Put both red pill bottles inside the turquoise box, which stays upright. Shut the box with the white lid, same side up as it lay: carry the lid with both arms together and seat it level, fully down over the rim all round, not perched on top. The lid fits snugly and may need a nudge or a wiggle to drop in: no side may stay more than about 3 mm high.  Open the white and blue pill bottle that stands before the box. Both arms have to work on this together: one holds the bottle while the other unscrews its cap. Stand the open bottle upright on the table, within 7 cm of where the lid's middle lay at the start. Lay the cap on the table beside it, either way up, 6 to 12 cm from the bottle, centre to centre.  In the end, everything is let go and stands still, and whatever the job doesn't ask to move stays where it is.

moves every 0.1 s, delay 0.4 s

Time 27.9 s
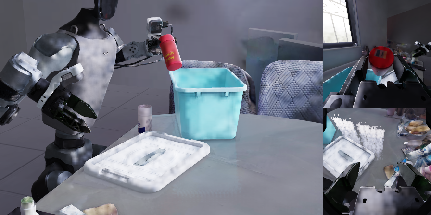C517 R464567446580559502501501400082e404563469 L507537552536475410408506462048e444559600

L549544489519494516490
L543550488520494520490
L529553491521494522490
L520553495521493522490
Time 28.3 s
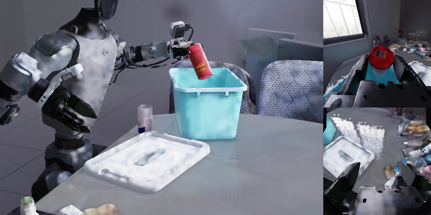C517 R464567446580559502501501400082e404563469 L529546554548493412413513452048e461557603

L509555500521492520490
L503556502521492519490
L501545503515494513490
L501531503509496507490
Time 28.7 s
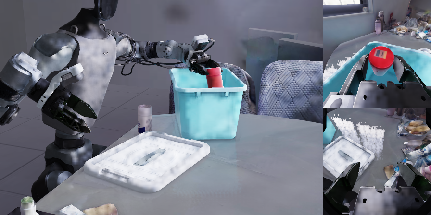C517 R464567446580559502501501400082e404563469 L541564548549527417414505450048e474551602

L504516503505497502490
L506507503504498499490
L508498502502498497521
L507497503501498498521
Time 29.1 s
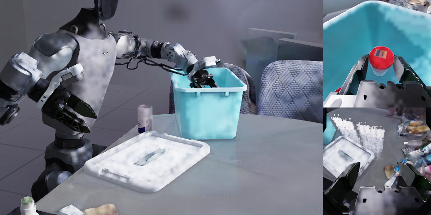C517 R464567446580559502501501400082e404563469 L541583548545554429417498445048e479549601

L507496504501498498518
L508493502500499497500
L508492502500499497500
L508492502500499497500
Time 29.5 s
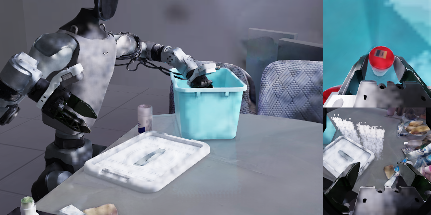C517 R464567446580559502501501400082e404563469 L540588548544558431417497444057e480550600

L508491502500499496500
L508491502500499496500
L508491502500499496500
L508490501500499496500
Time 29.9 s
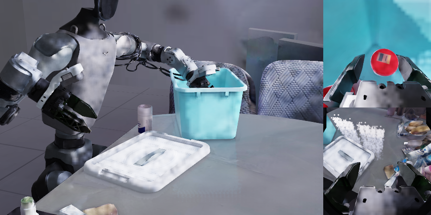C517 R464567446580559502501501400082e404563469 L540589548544558432418497443067e480550600

L508491501500499496500
L508491501500499497500
L508490501500500497500
L508491501500500497500
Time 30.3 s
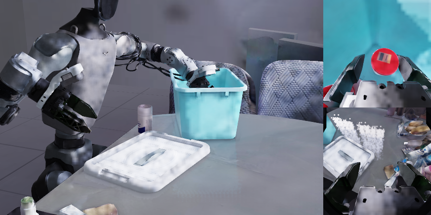C517 R464567446580559502501501400082e404563469 L540589548545558432418497443067e480550600

L508491501500499496500
L508491501500499496500
L508491501500499496500
L508490500500500496500
L508490500500499496500
L508490500500499496500
L508475498498501496494
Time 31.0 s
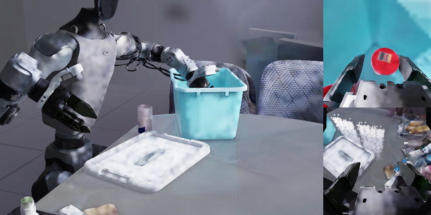C517 R464567446580559502501501400082e404563469 L540589549544559432418497443067e480550600

L508460495496502497494
L507444485490506497500
L505437476483510498500
R502506508501495500473e491494505 L502436466478515498500
R504512517503491501473e488494508 L500442463477518499500
R508520530507484501484 L491454457481521500493
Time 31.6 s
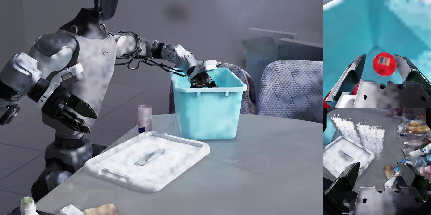C517 R464567446580559502501501400082e404563469 L541583548544557431417497445063e481548600

R512524536508480501500 L484467455486521502493
R511528539508478502500 L474482455497520501495
R510529540507477503500e496496501 L468491457505519499500
R508529540505477503500e496494499 L462505460515517497500
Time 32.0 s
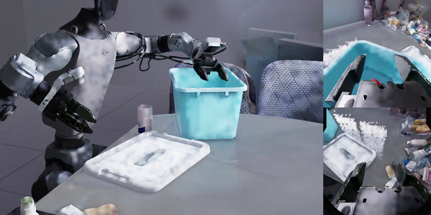C517 R464570449579560507507503400056e402562471 L540562534529536411407488465061e487547597

R507528542505476502500 L460513461520516496500
R505524545503476499500 L462521462522515494500
R502523544500477499500 L465527464524515494500
R499520545497478497500 L469531465524515492500
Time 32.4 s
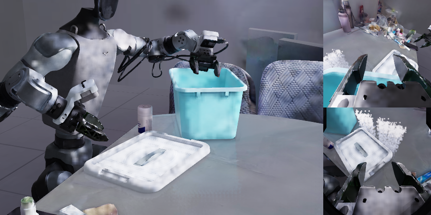C517 R468580462573561531531511406055e401563472 L530557517503533405402484492055e495549589

R497518547496479496500 L472532466524516491500
R496515549497480494500e495498506 L474536471526516488500
R496512550498481493500e496498505 L476539475528516485500
R495512551499481492500 L475539482529517482500
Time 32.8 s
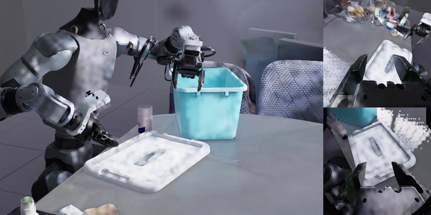C517 R469588476561560552556514418055e400562473 L514564502485555418401488511055e503548577

R494511551499482492500 L476541490531517480500
R495511540500487494500 L477541496530516479500
R496510528500491496500 L478542499529515478500
R498506516501495497500 L491534500520509482500
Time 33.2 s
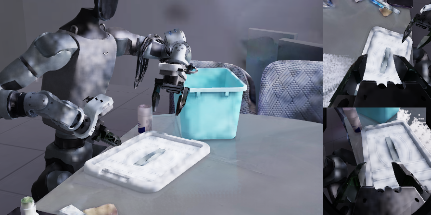C517 R468594492551559562573508432055e399562475 L499578491474579444406493534055e508547556

R499502509501497498500 L502524500512503486500e486493476
R500499505 L512510499504499491500e495491491
R500498504 L507500497501499496500
R500497504 L507495496
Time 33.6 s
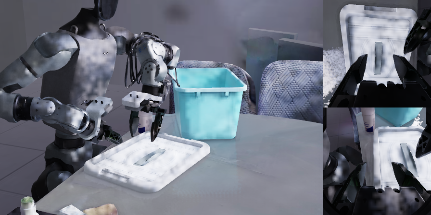C517 R466599503545558568582502443055e399563476 L485595489482597481417495555055e503545536

R500497504 L508492495498499497500
R500497504 L507492494498499497500
R500497504 L507492494498499497500
R500497504 L507492494498499497500
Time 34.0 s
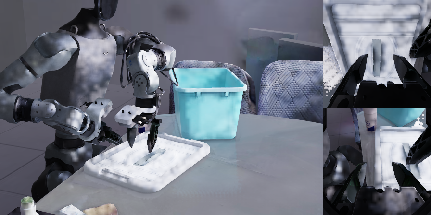C517 R466599504545557569583502444055e399564477 L485601490489599490418497557055e500544531

R500497504 L507492494498499497500
R500497504 L507492494498499497500
R500499503 L507492494498499497500
L507492494498499497500
L507492494498499497500
L505494496
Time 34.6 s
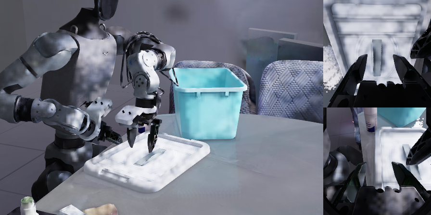C517 R466599504545557569583501445055e399564477 L485601490489599490417497556055e500544531

L502496497
L501498499
L501498499
L501498499
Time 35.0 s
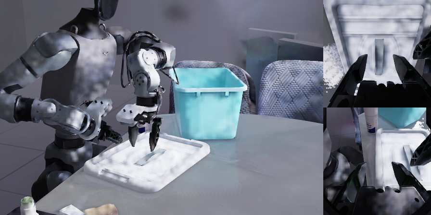C517 R466599505545556569583501445055e399564477 L487600489492599489417499556055e500543530

L502499500
L502499500
L501499500
L502499500
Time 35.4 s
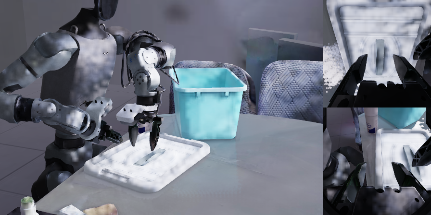C517 R466599505545556569583501445055e399564477 L487599489492599488417500556055e500543530

L502499500
L501499500
L501499500
R501510500 L502509499
R502520500 L502519499
R502523500500500500495 L503522498500500500495
R501520500500500500495 L505519498499500498495
R500514500500500500493 L504514498499500498492
R500510500500500500495 L503510499500500499494
R500506500500499500487 L504507498500500498487
R501505500499499500489 L503506499500500499489
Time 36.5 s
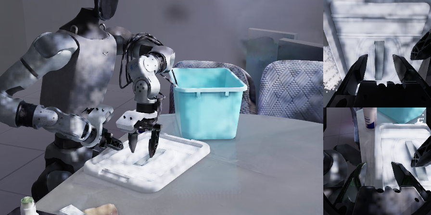C517 R467605505545556569583502444052e401566477 L486605489490599489417498556053e499546530

R499505500499500501460 L502504500499500499460
R498504500500500502463 L501503501500500499462
R499504498499501502477 L502503502500500499477e501497500
R499504498499501502479 L502503502501499499478e501497500
